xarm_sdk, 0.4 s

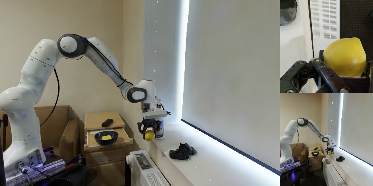R 427 -470 98, 0 -5 -100, -65 75 -4, 62. Camera -380 -805 479, 89 44 -13, 45 -89 1
arm.set_servo_cartesian([427.5, -469.8, 97.8, -177.9, -1.9, -139.1])
arm.set_gripper_position(598)

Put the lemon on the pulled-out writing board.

arm.set_servo_cartesian([440.5, -404.8, 105.1, -178.0, -1.8, -142.1])
arm.set_gripper_position(217)
